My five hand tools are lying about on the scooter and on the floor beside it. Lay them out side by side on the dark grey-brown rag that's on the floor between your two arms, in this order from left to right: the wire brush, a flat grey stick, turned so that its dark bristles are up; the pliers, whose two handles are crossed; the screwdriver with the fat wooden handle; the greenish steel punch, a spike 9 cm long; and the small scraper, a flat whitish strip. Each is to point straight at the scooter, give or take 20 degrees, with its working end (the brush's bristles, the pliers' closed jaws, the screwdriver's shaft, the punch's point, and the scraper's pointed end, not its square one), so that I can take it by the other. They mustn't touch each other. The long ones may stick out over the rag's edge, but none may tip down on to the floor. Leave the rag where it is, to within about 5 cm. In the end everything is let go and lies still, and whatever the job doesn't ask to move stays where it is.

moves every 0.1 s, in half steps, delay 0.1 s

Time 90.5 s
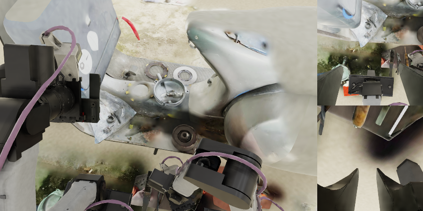C557 R515731293502600507593495537028 L449616330505570571600501492087

R456456530499442511500
R456442538501442512500
R458418546504444516500
R459402551505446519500
R471390550507454521500
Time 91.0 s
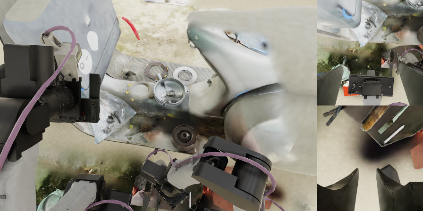C557 R512718299500600507574496567028 L449616330505570571600501492087

R479388547508462523500
R490386542510472522500
R498386540510480522500
R505388536510490522517
R511388534510496522517
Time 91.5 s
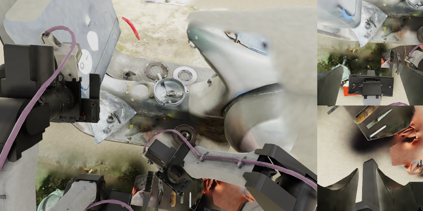C557 R516700305493599510566497575035 L449616330505570571600501492087

R520392532509504520523
R527394532509508520514
R536400530511516520522
R542404529511520520515
R545412524511522518523
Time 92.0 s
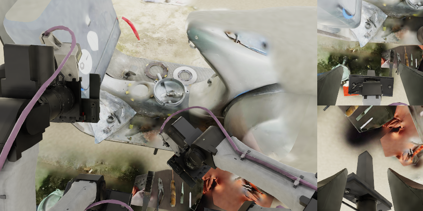C557 R528682310490598515574498567072 L449616330505570571600501492087

R545420522511522518515
R520446516508512515508
R499464511507502513500
R487478505505496511500
R486480503505498511500
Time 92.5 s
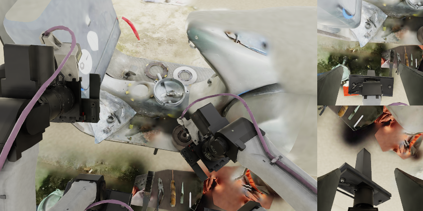C557 R535675313489598519581498559086 L449616330505570571600501492087

R486480503505498511500
R486480503502498510500
R488482503504498509500
R492488502501500506500
R498494500
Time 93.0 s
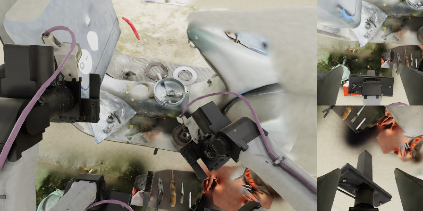C557 R533672313484597520580500560086 L449616330505570571600501492087

hold
hold
hold
hold
hold
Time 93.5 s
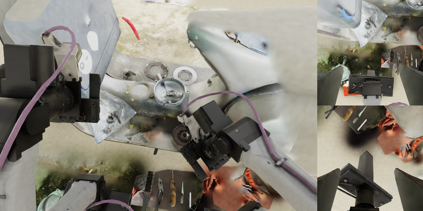C557 R533672313484597520580501559086 L449616330505570571600501492087

hold
hold
hold
hold
hold
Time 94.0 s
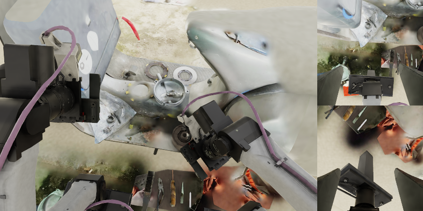C557 R533672313484597520580501559086 L449616330505570571600501492087

hold
hold
hold
hold
hold
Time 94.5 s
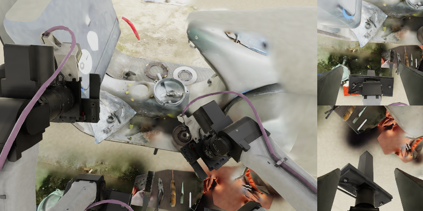C557 R533672313484597520580501559086 L449616330505570571600501492087

done
